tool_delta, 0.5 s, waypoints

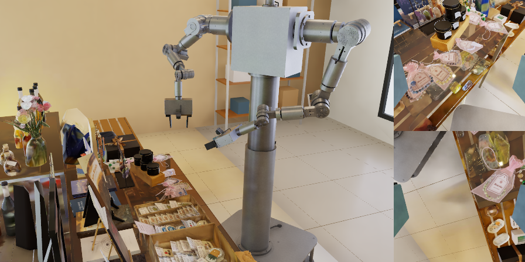R -100 678 1960, 0 100 0, -100 0 -1, 82. L 73 662 1644, -76 52 40, 46 0 89, 82. Base. Camera 916, 0 34 94, 100 0 0

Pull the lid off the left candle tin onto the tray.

R500500500500500500500 B525503520
